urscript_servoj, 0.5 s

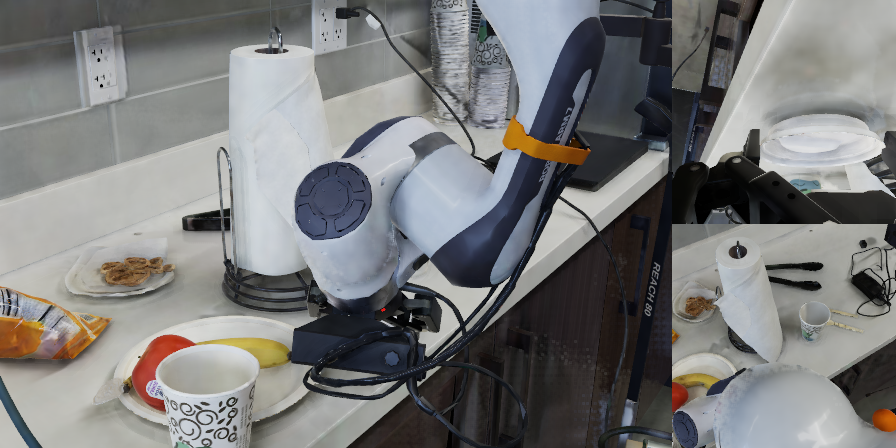R joints -18 1 3 -152 -84 140 141, 396 -215 13, 9 -68 -73, 99 13 0, 88. Camera 113 639 499, 35 -87 -36, -93 -37 0
servoj([-0.3201, 0.0116, 0.0592, -2.6614, -1.4602, 2.4393, 2.4619])
rq_move(3)

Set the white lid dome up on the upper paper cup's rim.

servoj([-0.3021, -0.1383, 0.0786, -2.7007, -1.2889, 2.4086, 2.2942])
rq_move(19)
